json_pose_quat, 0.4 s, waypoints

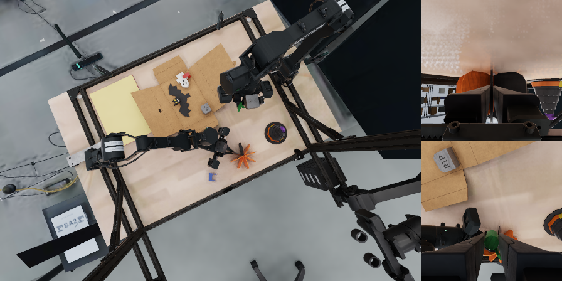R -66 -179 198, -23 20 -95, -28 -95 -14, 15. L -222 -86 33, -61 -64 -47, 73 -68 -1, 3. Camera -201 4 871, 8 -3 -100, -43 -90 -1
{"right": {"position": [-0.066, -0.179, 0.198], "rotation": [0.087, -0.979, 0.130, 0.130], "gripper": 0.015}, "left": {"position": [-0.222, -0.086, 0.033], "rotation": [0.200, 0.786, 0.343, -0.474], "gripper": 0.003}}

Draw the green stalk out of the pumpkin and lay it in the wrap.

{"right": {"position": [-0.054, -0.192, 0.198], "rotation": [0.098, -0.968, 0.169, 0.157], "gripper": 0.000}, "left": {"position": [-0.221, -0.086, 0.032], "rotation": [0.199, 0.786, 0.344, -0.474], "gripper": 0.000}}
